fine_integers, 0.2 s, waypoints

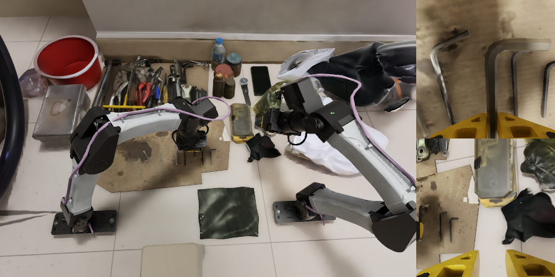R 225 -240 222, 49 26 -83, -1 -95 -31, 18. L 235 -2 55, 5 -10 -99, -8 -99 9, 6. Camera -180 -24 863, 49 -3 -87, -5 -100 1
22468,-24003,22203,-27419,1351,-7212,1781,23464,-244,5513,30446,-1146,829,648

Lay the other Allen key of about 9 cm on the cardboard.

22475,-23999,22191,-27429,1323,-7212,1842,22642,-35,2947,31028,83,128,296
